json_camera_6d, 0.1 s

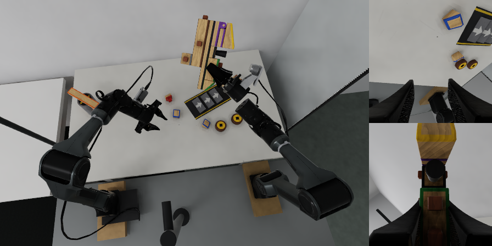R 83 -164 611, -75 -66 -3, 25 -32 91, 31. L -98 -1 824, 58 33 74, 59 -80 -10, 48. Camera 908, -2 -37 -93
{"right": {"position": [0.083, -0.164, 0.611], "rotation": [0.615, -0.675, -0.407, 0.250, -0.323, 0.913], "gripper": 0.031}, "left": {"position": [-0.098, -0.001, 0.824], "rotation": [-0.560, -0.498, 0.662, 0.592, -0.800, -0.102], "gripper": 0.048}}

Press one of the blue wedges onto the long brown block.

{"right": {"position": [0.086, -0.168, 0.613], "rotation": [0.623, -0.672, -0.400, 0.258, -0.306, 0.916], "gripper": 0.000}, "left": {"position": [-0.098, -0.010, 0.848], "rotation": [-0.509, -0.664, 0.548, 0.728, -0.671, -0.136], "gripper": 0.049}}
